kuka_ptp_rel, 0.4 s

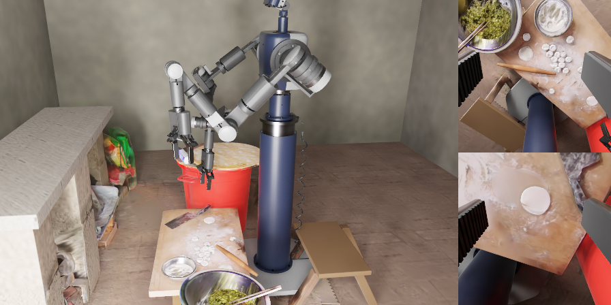R joints -35 95 -11 -64 54 66 61, 358 -57 205, 9 4 -99, 33 -94 0, 72. L joints -130 -105 89 -103 23 144 -32, 456 418 535, -5 2 -100, 66 -75 -5, 74. Camera 439 1839 1084, -10 -93 -34, -99 11 0

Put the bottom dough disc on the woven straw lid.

R: PTP_REL {A1 -11.92, A2 5.04, A3 3.88, A4 22.85, A5 -5.76, A6 -11.83, A7 -12.55}
R: GRIP(74.7)
